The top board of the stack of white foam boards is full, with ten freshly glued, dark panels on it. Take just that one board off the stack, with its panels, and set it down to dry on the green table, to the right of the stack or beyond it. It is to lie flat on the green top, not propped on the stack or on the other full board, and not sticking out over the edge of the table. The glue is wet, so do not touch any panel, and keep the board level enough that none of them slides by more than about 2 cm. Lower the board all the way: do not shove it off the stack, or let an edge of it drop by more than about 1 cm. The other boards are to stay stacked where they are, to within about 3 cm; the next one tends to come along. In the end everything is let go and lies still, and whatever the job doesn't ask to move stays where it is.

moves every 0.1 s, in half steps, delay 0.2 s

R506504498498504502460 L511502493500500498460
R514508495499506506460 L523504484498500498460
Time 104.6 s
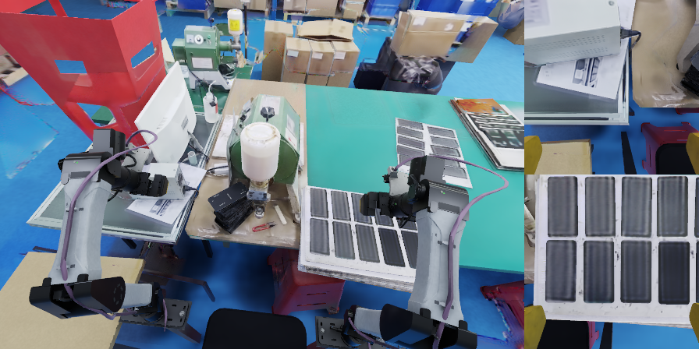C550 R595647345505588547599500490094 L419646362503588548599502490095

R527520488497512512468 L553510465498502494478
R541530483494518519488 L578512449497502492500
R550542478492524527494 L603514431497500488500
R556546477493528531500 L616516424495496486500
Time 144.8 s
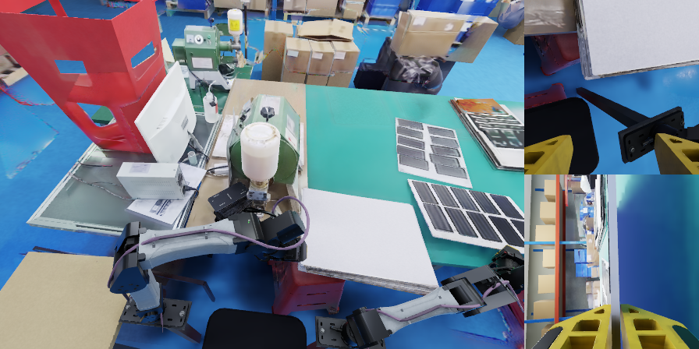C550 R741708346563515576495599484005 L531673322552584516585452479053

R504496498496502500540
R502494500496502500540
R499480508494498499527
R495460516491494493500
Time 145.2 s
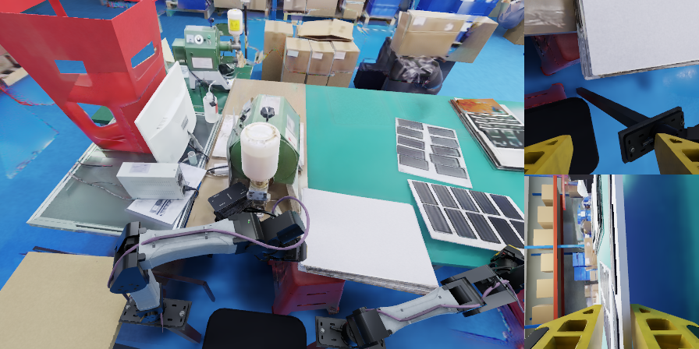C550 R742710346565518574491598483029 L531673322552584516585452479053

R494462519487492493500
R492462521483490493500
R490462523479486494500
R488462523476484496500
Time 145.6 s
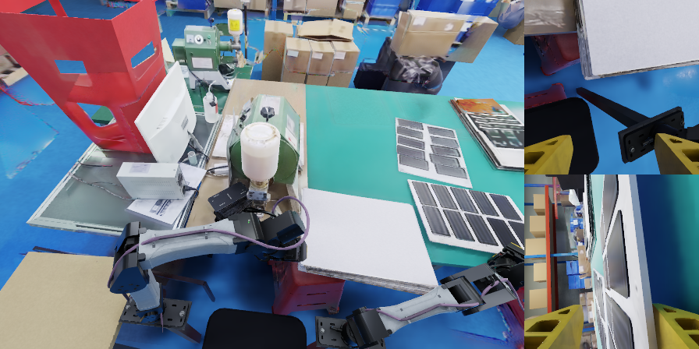C550 R743711346568523570488597480043 L531673322552584516585452479053

R486464523470484497500
R486464523468484499500
R484464523468484499500
R484464523470482499500
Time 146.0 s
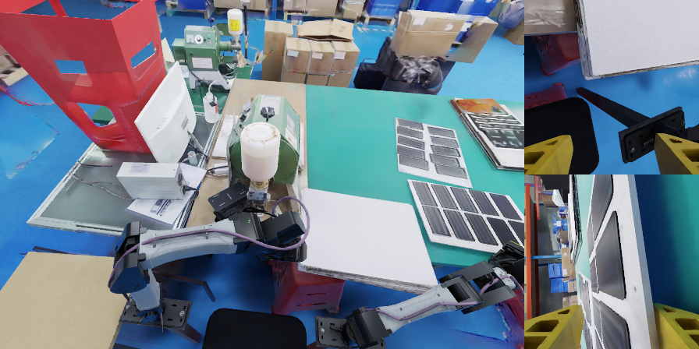C550 R744712347567533566485594469043 L531673322551584516585452479053

R484462523474480498500
R486462523476480498500
R488462525480480496500
R490470525482480496500
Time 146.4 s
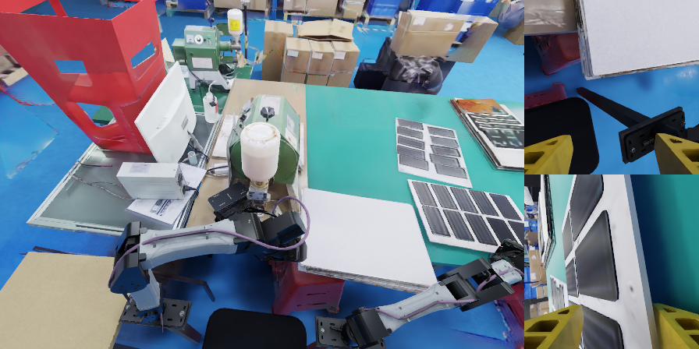C550 R743713347565548558479586453044 L531673322551584516585452479053

R490478525484480495500
R490480525486480495500
R490478525490480495500
R490474525494480495500
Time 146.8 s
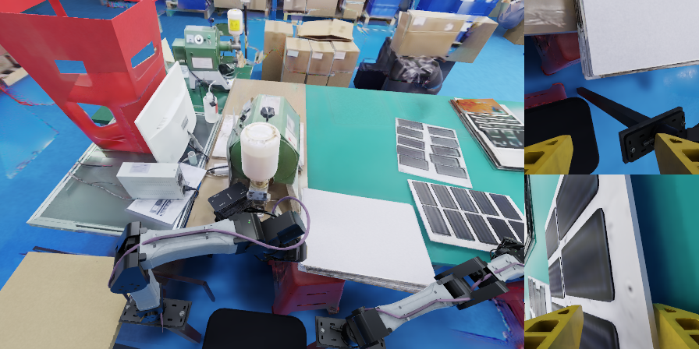C550 R743713348563558552477578442044 L531673322551584516585452479053

R490472525497480492500
R490470527499480492500
R492470527501480492500
R490472529503480492500
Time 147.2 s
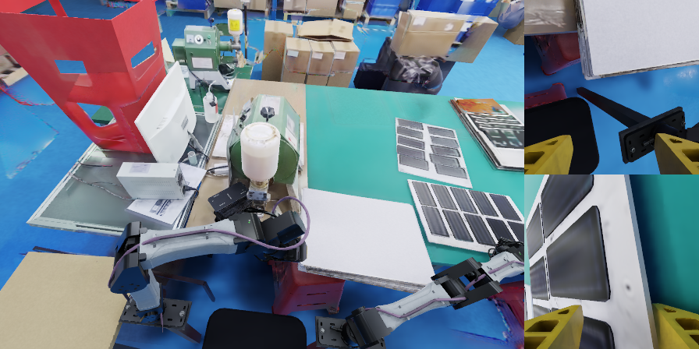C550 R743716347561563547475572436044 L531673322551584516585452479053

R492476529505480492500
R493480531507480491500
R493486531507480491500
R494494529507480493500
